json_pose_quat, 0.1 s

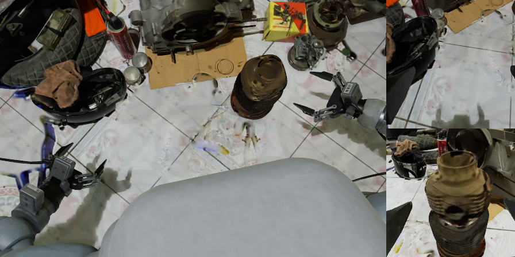R 307 -320 304, 62 71 -34, 75 -66 -1, 101. L 254 276 283, 61 -46 -64, -60 -80 0, 101. Camera 107 22 1186, 17 -3 -99, -20 -98 0
{"right": {"position": [0.307, -0.320, 0.304], "rotation": [0.241, -0.749, -0.333, -0.520], "gripper": 0.101}, "left": {"position": [0.254, 0.276, 0.283], "rotation": [0.134, 0.858, -0.289, 0.402], "gripper": 0.101}}

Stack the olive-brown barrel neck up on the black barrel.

{"right": {"position": [0.310, -0.320, 0.304], "rotation": [0.238, -0.744, -0.334, -0.527]}}
